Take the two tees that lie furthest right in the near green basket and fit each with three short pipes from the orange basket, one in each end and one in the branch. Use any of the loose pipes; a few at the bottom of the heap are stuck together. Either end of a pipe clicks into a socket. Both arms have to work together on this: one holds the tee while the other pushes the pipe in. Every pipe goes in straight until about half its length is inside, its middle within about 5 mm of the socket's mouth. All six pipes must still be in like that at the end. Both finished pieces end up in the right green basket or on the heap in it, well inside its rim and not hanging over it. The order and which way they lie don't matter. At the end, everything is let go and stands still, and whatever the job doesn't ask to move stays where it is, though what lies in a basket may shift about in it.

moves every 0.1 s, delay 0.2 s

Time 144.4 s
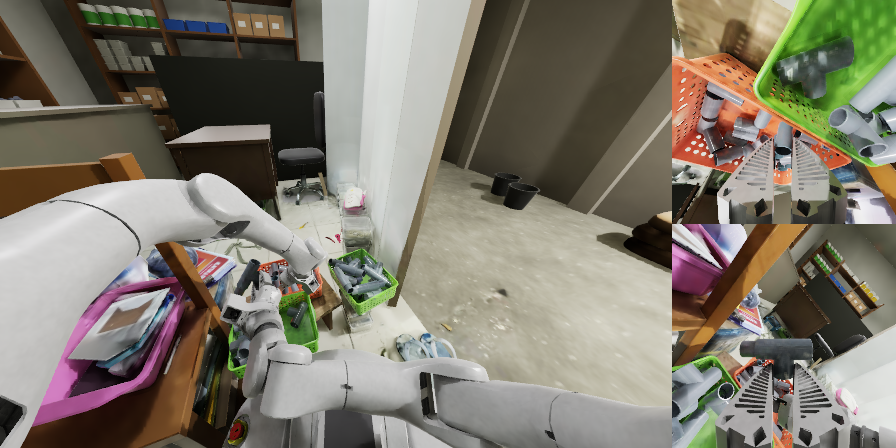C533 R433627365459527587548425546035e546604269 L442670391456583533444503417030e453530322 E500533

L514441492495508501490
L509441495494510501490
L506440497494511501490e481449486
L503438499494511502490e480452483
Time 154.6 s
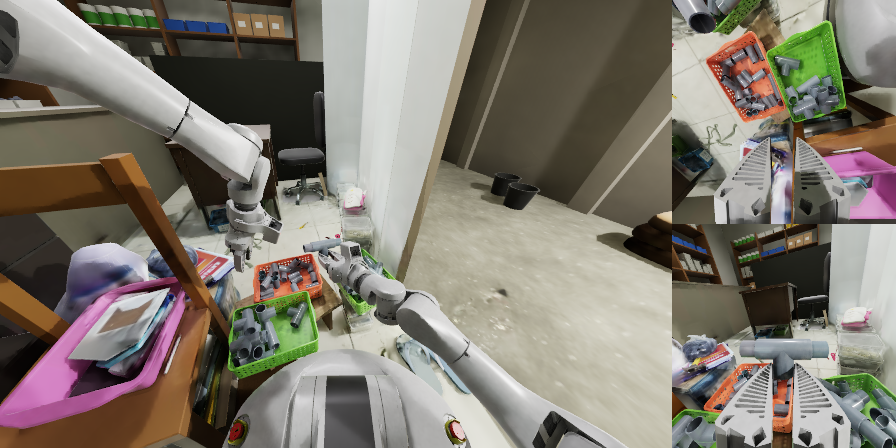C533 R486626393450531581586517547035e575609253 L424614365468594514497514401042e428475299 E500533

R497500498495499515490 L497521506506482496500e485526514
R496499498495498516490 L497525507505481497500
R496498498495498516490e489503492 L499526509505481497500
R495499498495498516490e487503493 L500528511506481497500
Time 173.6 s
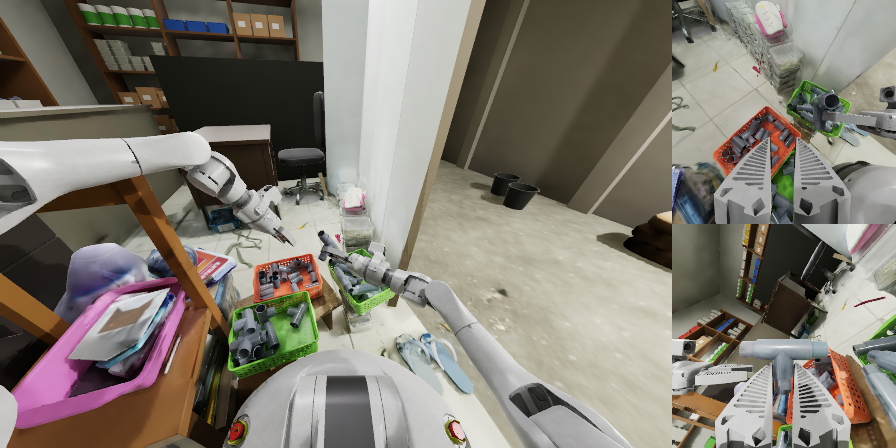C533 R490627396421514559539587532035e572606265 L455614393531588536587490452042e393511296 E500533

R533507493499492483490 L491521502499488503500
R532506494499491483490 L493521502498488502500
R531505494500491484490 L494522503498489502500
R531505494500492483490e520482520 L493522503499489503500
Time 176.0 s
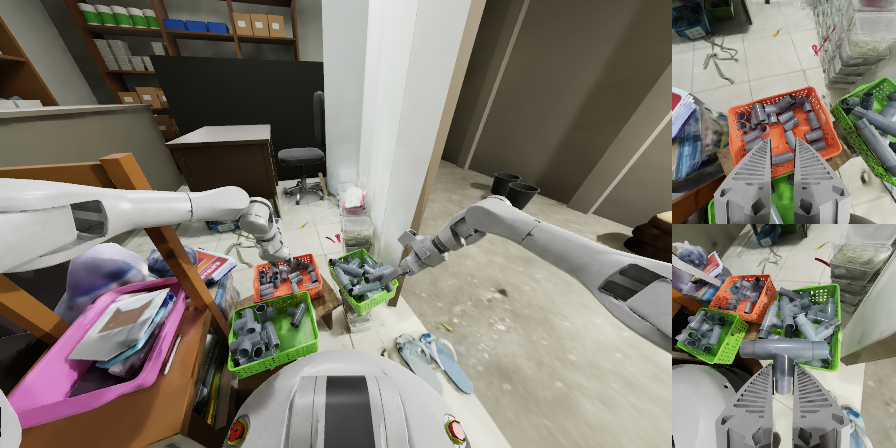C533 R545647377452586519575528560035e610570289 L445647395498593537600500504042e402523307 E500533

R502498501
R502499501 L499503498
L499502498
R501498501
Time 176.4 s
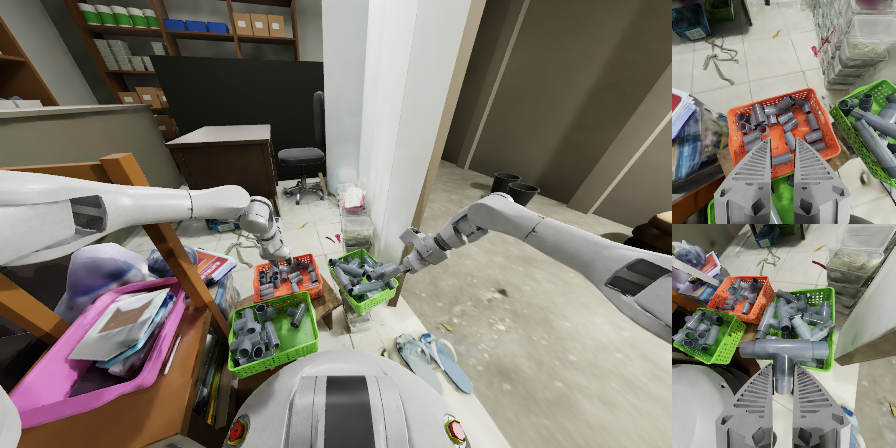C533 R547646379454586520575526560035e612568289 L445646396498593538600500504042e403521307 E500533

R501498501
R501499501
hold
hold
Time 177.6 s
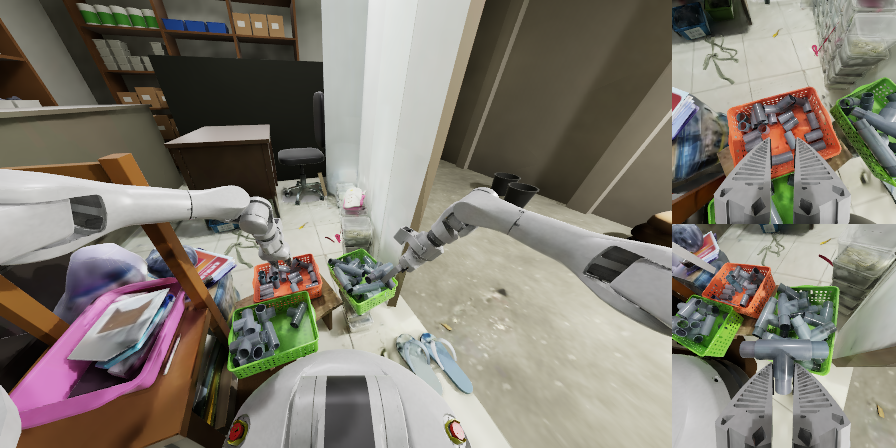C533 R547648381458589516572521566035e608566294 L445646396498593538600500504042e403521307 E500533

R486488525504486490490
R487488524504486489490
R487489523504486489490
R486489523504486490490
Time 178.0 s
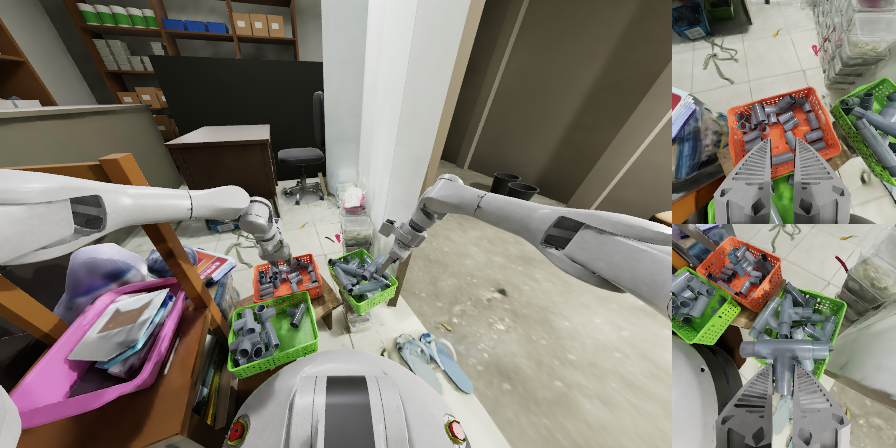C533 R543646389470595512559509580035e598559306 L445646396498593538600500504042e403521307 E500533

R487490522504486490490e472479519
R487491522504486489490e470481518
R486489525504486489490
R485492523504486490490
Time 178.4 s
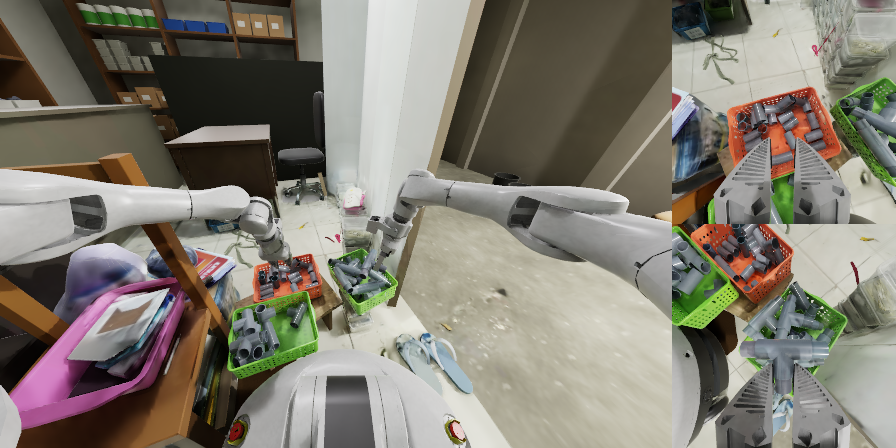C533 R540645395483598511543498590035e588552314 L445646396498593538600500504042e403521307 E500533

R486494520503487491490
R489496515502491493490
R490500512502494496490
R493504509501495497490
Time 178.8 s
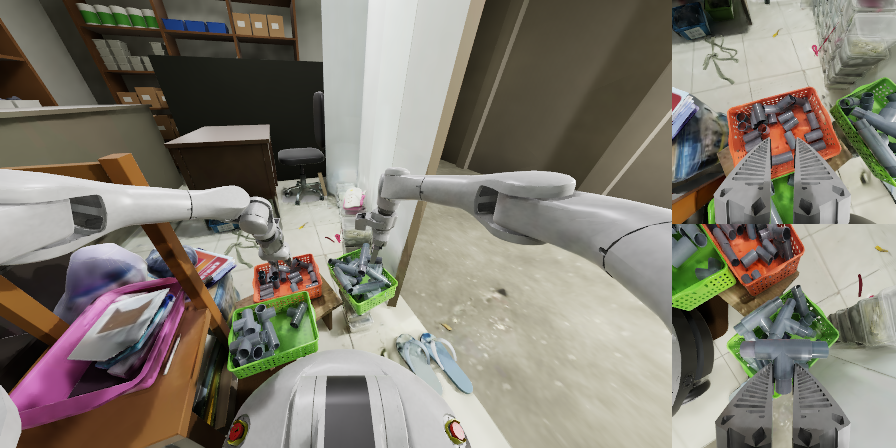C533 R536643403495599513524489596035e575548319 L445646396498593538600500504042e403521307 E500533

R496505506501496497490
R496505504501497497490
R496505504500498498490
R496506504500498498490
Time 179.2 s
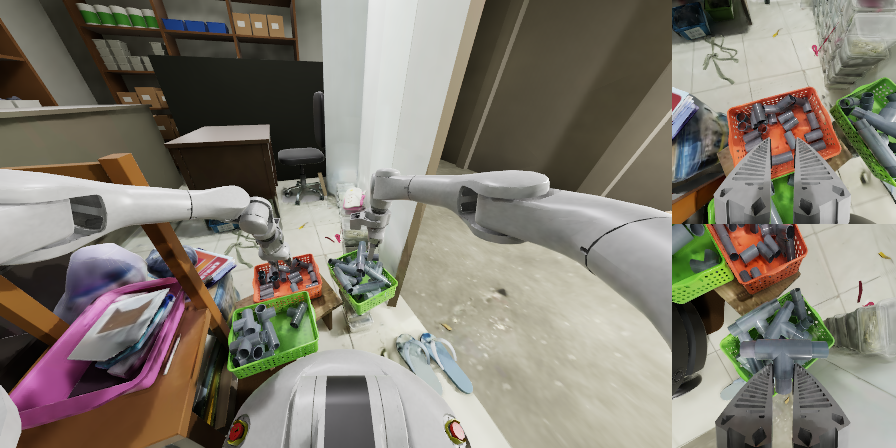C533 R534643408499599515516486598035e568548320 L445646396498593538600500504042e403521307 E500533

R497506503500497498490
R497506503500497498490e489500500
R498504502
R495497504
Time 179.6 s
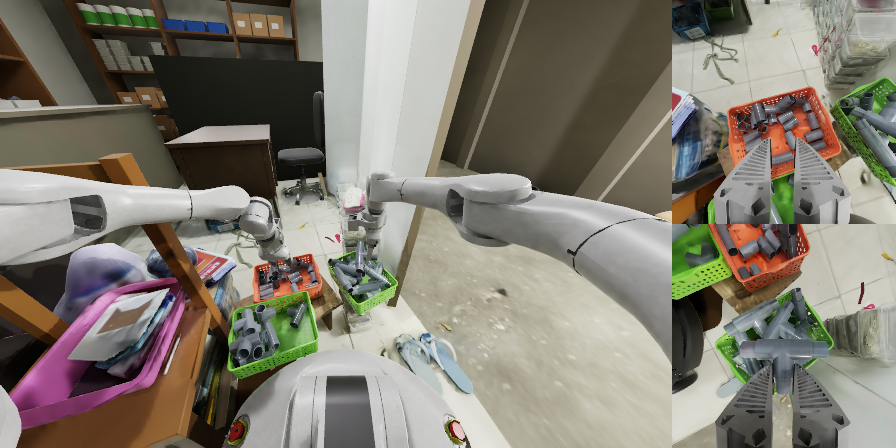C533 R533644409501599515513485598035e563549320 L445646396498593538600500504042e403521307 E500533

R497498502
hold
hold
hold
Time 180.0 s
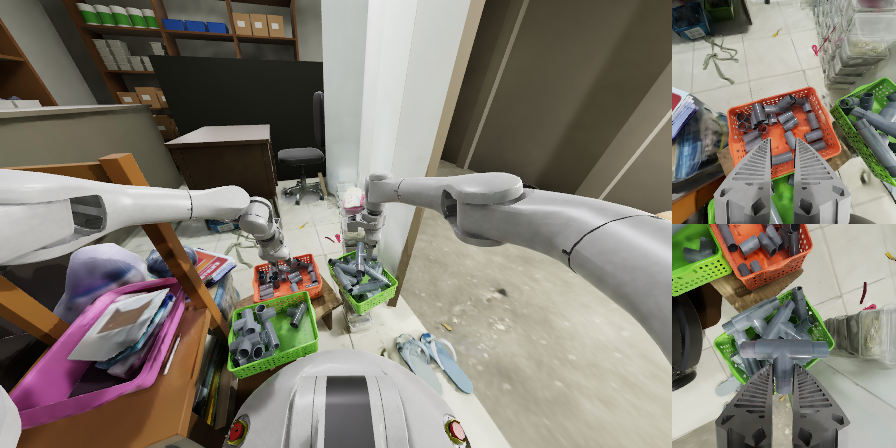C533 R533646410503599515512485598035e561549321 L445646396498593538600500504042e403521307 E500533

hold
R500502500
R500505500
R500506500
R499508499
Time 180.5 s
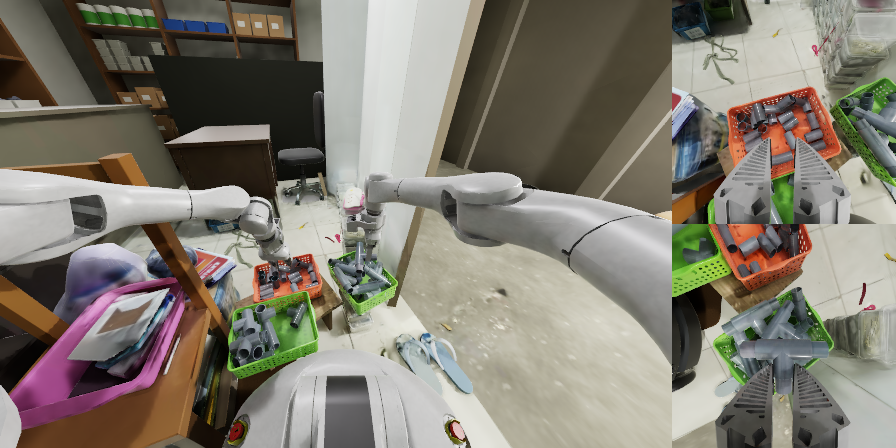C533 R532646410502599515512485598035e561549321 L445646396498593538600500504042e403521307 E500533

R499508499
R500508498
R500508498
R500508499
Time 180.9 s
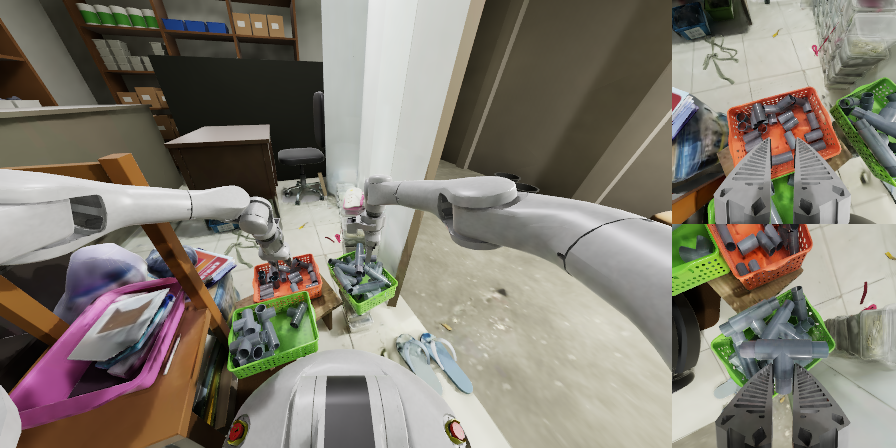C533 R532648410502599515512485598035e560551320 L445646396498593538600500504042e403521307 E500533

R500508499
R500508499
R500500500
R500500500
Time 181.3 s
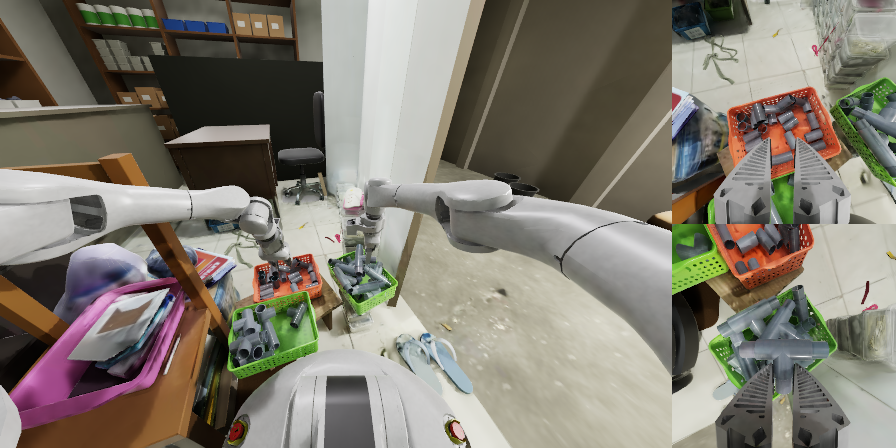C533 R532650410502599515512485598035e559552320 L445646396498593538600500504042e403521307 E500533

hold
hold
hold
hold
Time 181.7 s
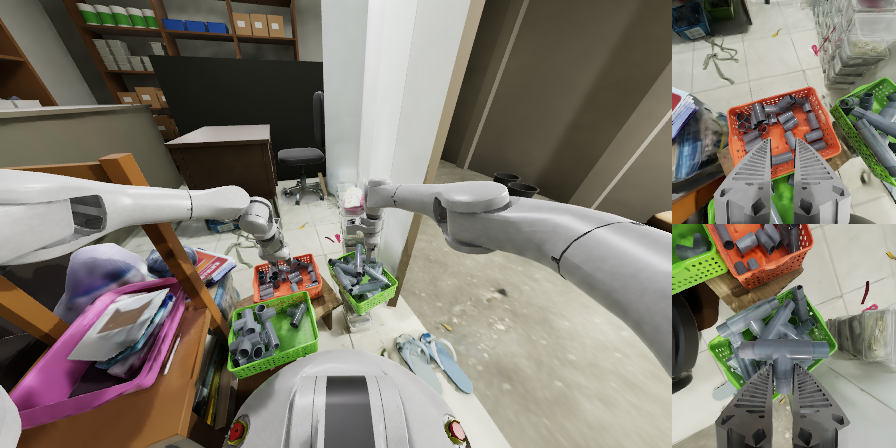C533 R532650410502599515512485598035e558552320 L445646396498593538600500504042e403521307 E500533

hold
hold
hold
R500500500500500500523 L503509499498496499513
R500500500500500500523 L506518499497493498513
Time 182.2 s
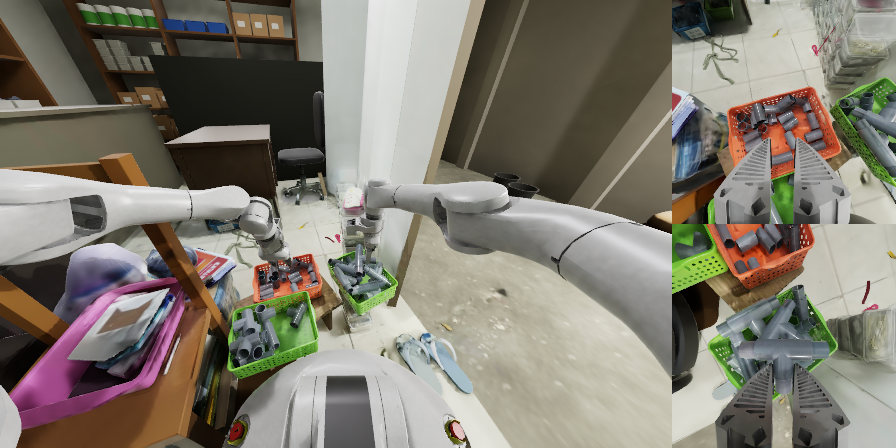C533 R532650410502599515512485598035e558552319 L445646396498593538600500504042e403521307 E500533

R500500500500500500521 L505522498496491497508
L505521497495490497500
R499487496 L504520498495489497500
R498475493500499500500 L505519498495490497500
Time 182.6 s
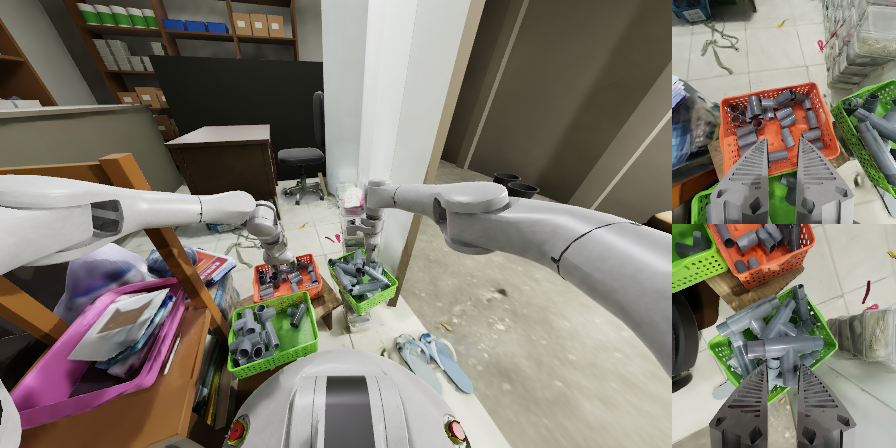C533 R532650410502599515512485598055e558552319 L447651395499594534599497511053e406524310 E500533

R494467490501495501500 L504517498496491497500
R489468486501492501500 L503516498496492497500
R490473487501492501500 L501513498497493498500e513501507
R485485485501491500500 L501512499497493499500e514500507
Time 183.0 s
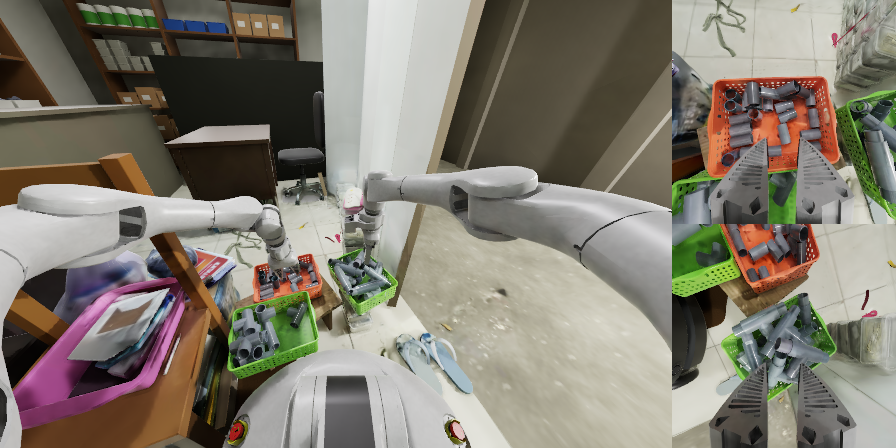C533 R529642406501599515506485599055e566546321 L450659394500596527596493527054e411528313 E500533

R478496481501489500500 L504507504498493498500
R474501478501488500500 L504509503498493498500
R475503479501488500500 L503515498497493498500
R475506479501487500500 L503516498496493497500
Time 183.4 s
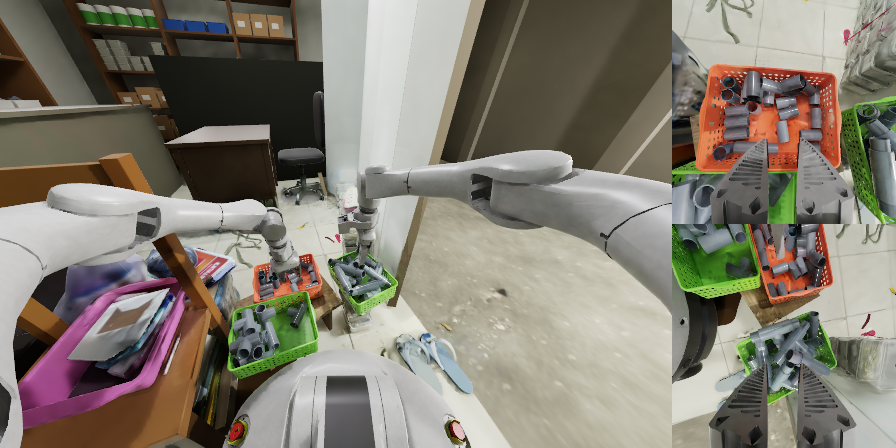C533 R521638398498599516491484598055e573541321 L451663394500597523593491536054e416530316 E500533

R477506483501488500500 L502515498496494498500
R476507483501487500500 L503520498497495499500
R474508481501485500500 L505525498498496499500
R477507482501487500500 L504522498498497499500
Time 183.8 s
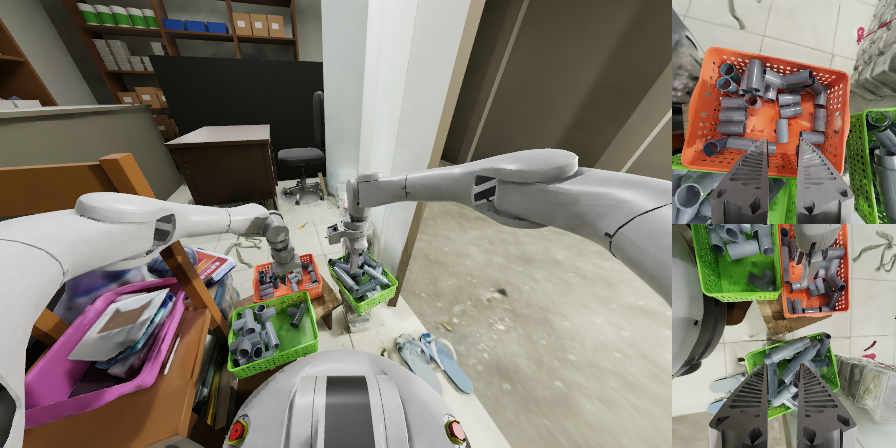C533 R512640391495599516477484596055e574540321 L452668394501598519589490545054e419533317 E500533

R477507482501487500500 L503511499
R474508480501485500500 L502504499
R478507483500487500500 L502501498e496505498
R478507483500487500500 L501501498e495505498
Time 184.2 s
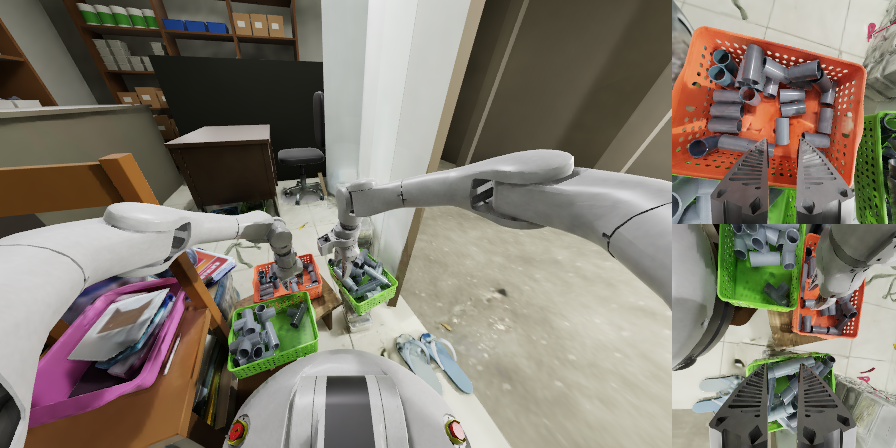C533 R502642385492598516460482590055e574540321 L453675394501598517587491549054e424538319 E500533

R475509480500485500500 L496504495
R479508482500488500500 L496503496
R478508482501488500500
R474509480501485500500
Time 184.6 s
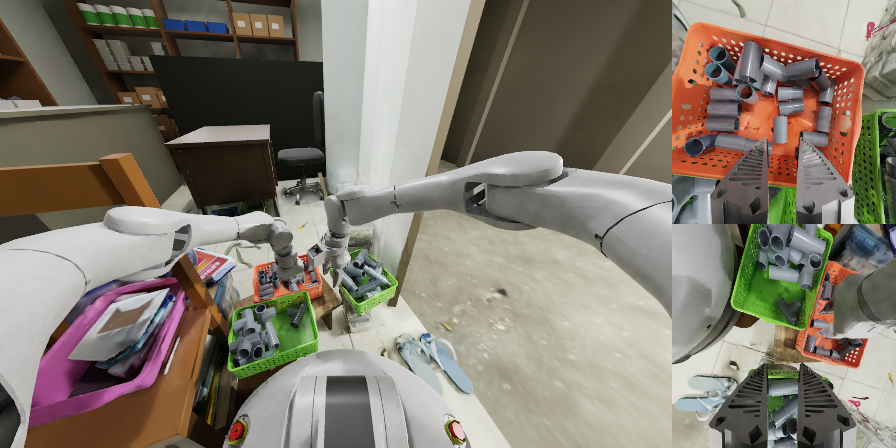C533 R491645377489598514441482579055e571541321 L454675394502599517587490549054e423540318 E500533

R477508481500487501500
R477508481500488501500
R475509480501486500500
R477508481500487500500
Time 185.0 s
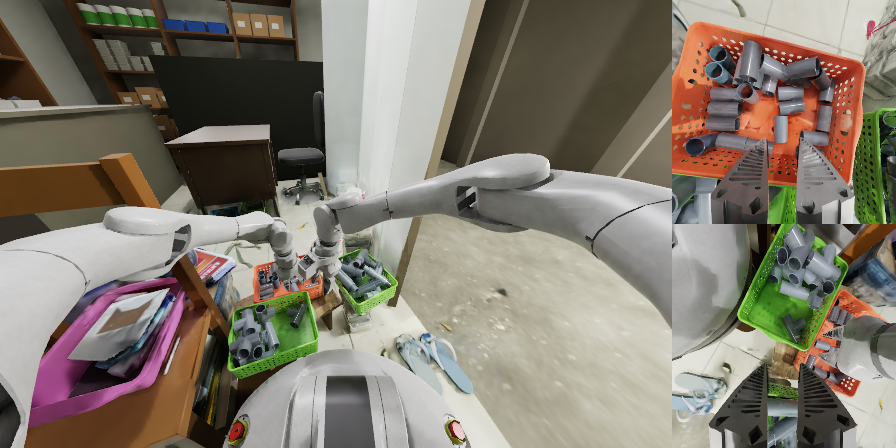C533 R482648370486598513429480567055e568542322 L454676393502599517587490548054e423540318 E500533

R477512482500488500500
R475516483501487500500
R475517481500487500500
R479523486500488500500e484519495
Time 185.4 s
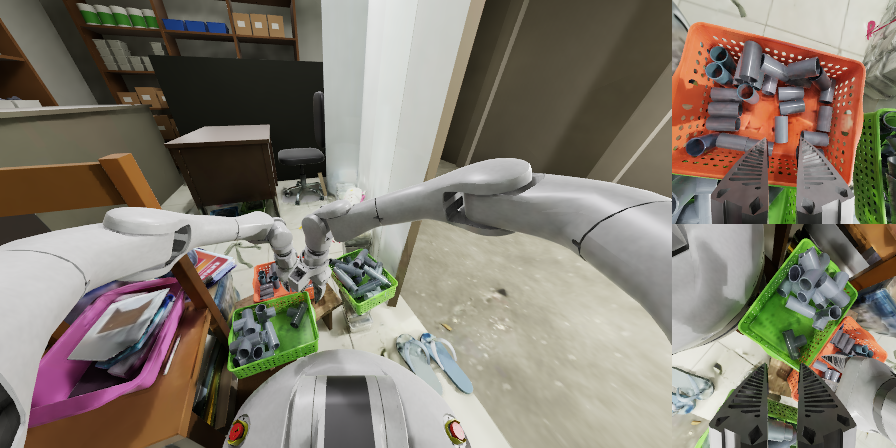C533 R473652363483598511418480553055e563544321 L454676393502599517587490548054e423540318 E500533

R481530490501488500500e483524493
R483531489500490500500
R489521492499493500500
R494518497499496500500
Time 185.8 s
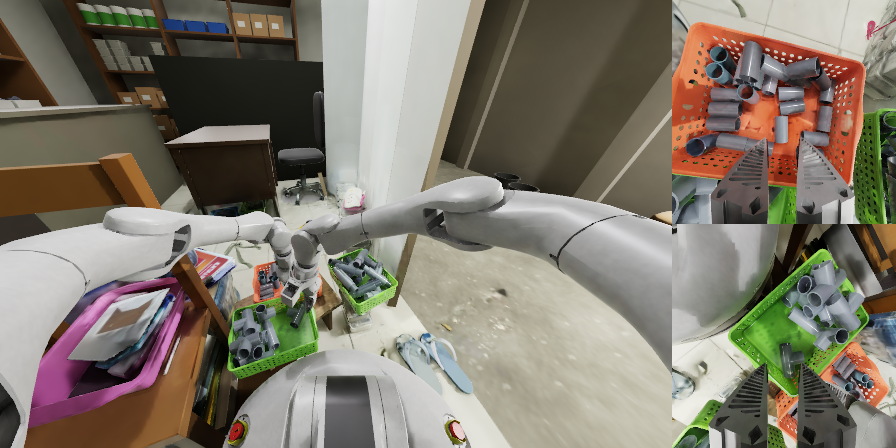C533 R465661358482598510410479538055e557551320 L454675393502599517587490548054e423540318 E500533

R496519500500497500500
R496519499500497500500
R497515499
R498512499500498500500
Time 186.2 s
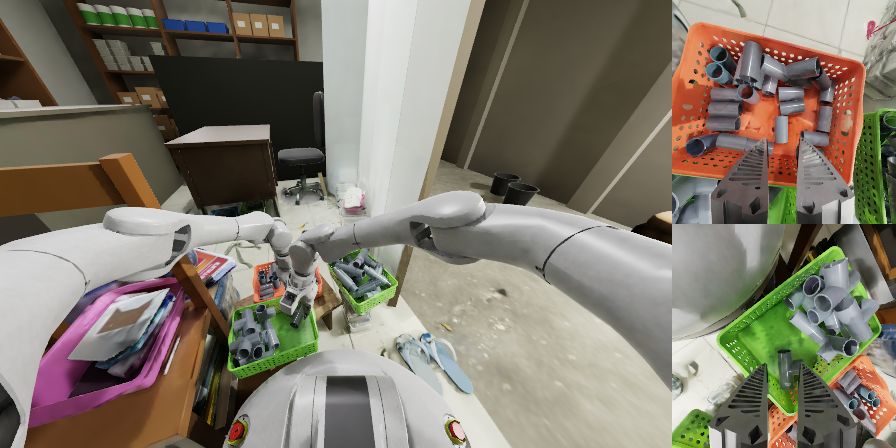C533 R462668357481598508408479533055e552556318 L454675393502599517587490548054e423540318 E500533

R498510499
R498508500500498500500
R499507500
R499507500
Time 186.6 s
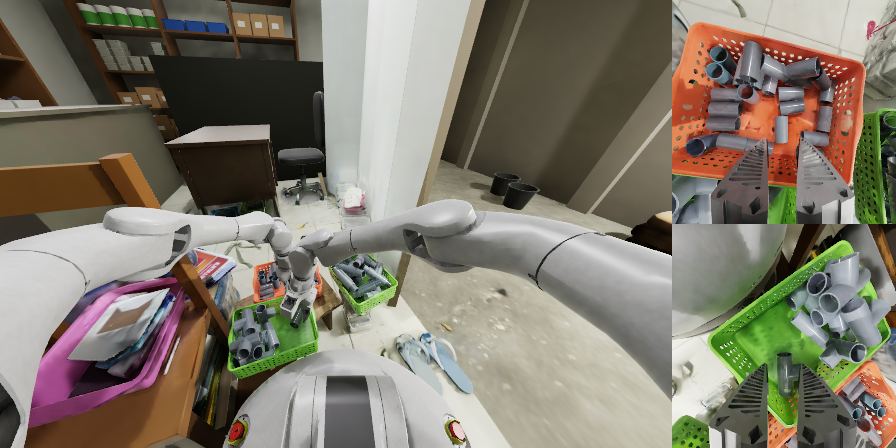C533 R461672357481598507407479530055e550559316 L454675393502599517587490548054e423540318 E500533

R499507500500499500500
R499507500
R500505500
R501503500
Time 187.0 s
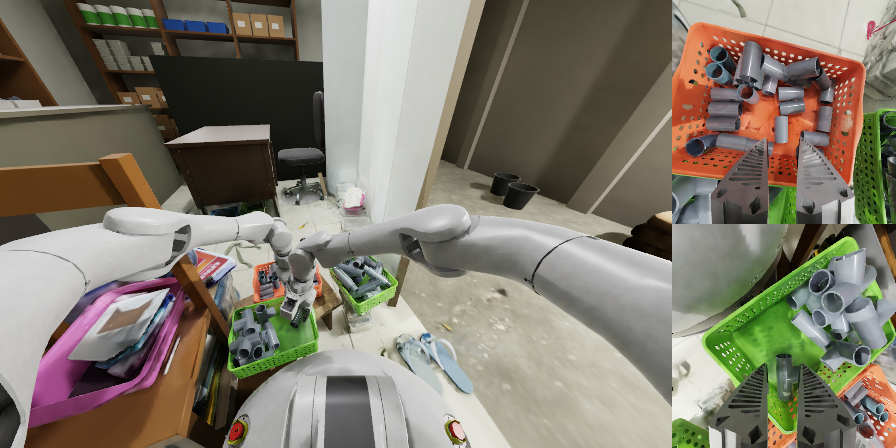C533 R460674357481598507407479529055e548560315 L454675393502599517587490548054e423540318 E500533

R501501500
hold
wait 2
L497484501502504501513
L494469502503507503513
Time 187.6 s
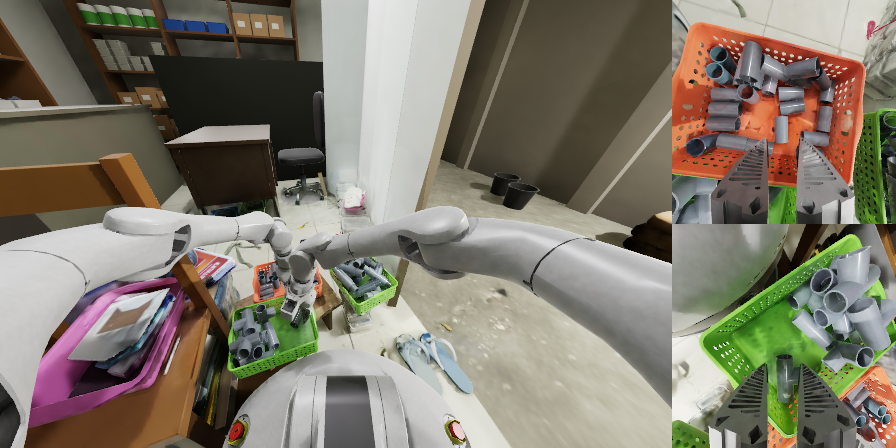C533 R460676357481598507406479529055e548561315 L454675394502599517587490548054e422539318 E500533

L491456504506511504507
L490452505507513504500
L491451504507514505500
L491453503507514505500
